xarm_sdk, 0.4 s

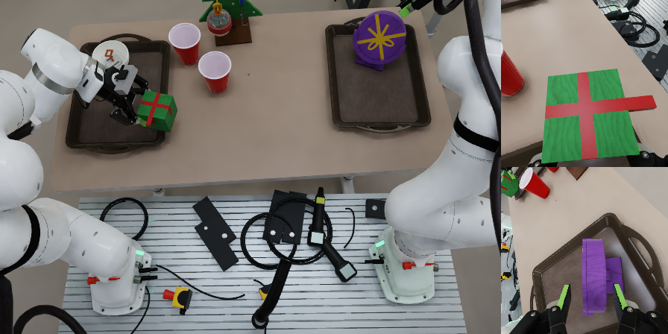R 626 -461 168, -13 67 -73, 78 -39 -49, 60. L 376 287 92, -19 -64 -75, -96 28 1, 77. Camera -223 25 1105, 38 -1 -93, -6 -100 -1
right.set_servo_cartesian([626.4, -461.0, 168.0, -146.1, -27.9, 46.0])
right.set_gripper_position(582)
left.set_servo_cartesian([376.5, 287.0, 92.5, 179.5, -41.7, -105.9])
left.set_gripper_position(746)

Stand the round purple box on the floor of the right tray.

right.set_servo_cartesian([589.0, -497.5, 210.9, -153.4, -18.6, 27.1])
left.set_servo_cartesian([363.3, 183.4, 96.9, 179.5, -41.7, -104.8])
left.set_gripper_position(355)
